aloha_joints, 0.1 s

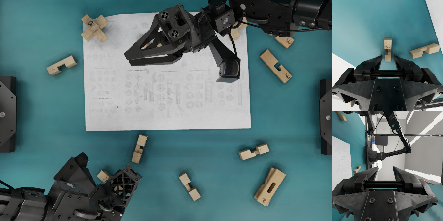R joints -31 22 17 -70 -68 -43, 96 60 232, -50 86 0, 1 1 100, 49. L joints -28 21 20 -1 50 -167, -182 122 15, -1 1 -100, 77 -64 -1, 39. Camera -4 6 698, 2 0 -100, 1 -100 0
[-0.485, 0.372, 0.341, -0.020, 0.865, -2.915, 0.61, -0.541, 0.379, 0.302, -1.223, -1.179, -0.746, 0.76]

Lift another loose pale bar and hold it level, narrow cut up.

[-0.483, 0.368, 0.344, -0.023, 0.866, -2.907, 0.62, -0.541, 0.379, 0.302, -1.223, -1.179, -0.746, 0.76]
